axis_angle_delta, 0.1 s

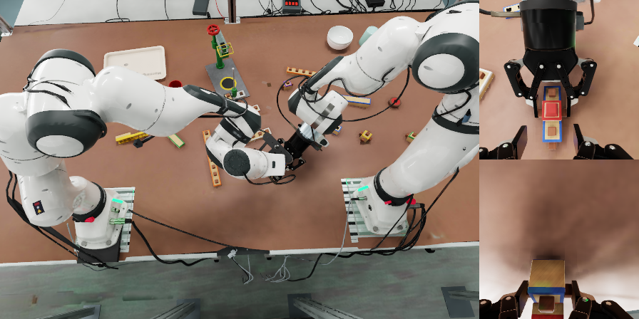R 133 -157 22, -43 56 -71, -80 -60 0, 54. L 106 -124 103, 30 -40 -86, -80 -60 0, 58. Camera -257 11 1030, 39 -1 -92, -5 -100 -1

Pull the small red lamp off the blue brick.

right gripper: 1.3
left position: 0.3 -0.3 -0.4; rotation: -0.52 -0.42 0.74 0.1; gripper: 5.8
